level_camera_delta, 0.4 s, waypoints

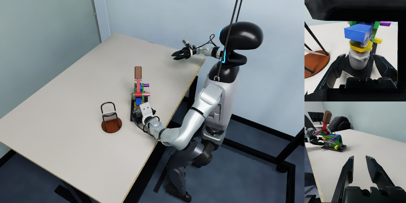R 134 697 1024, -94 18 -28, -28 -1 96, 29. L -57 791 689, -44 25 86, 89 -1 46, 72. Camera 843, 0 73 69, 100 -1 0

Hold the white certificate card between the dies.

R500501500500500500499 L494508509500501500501
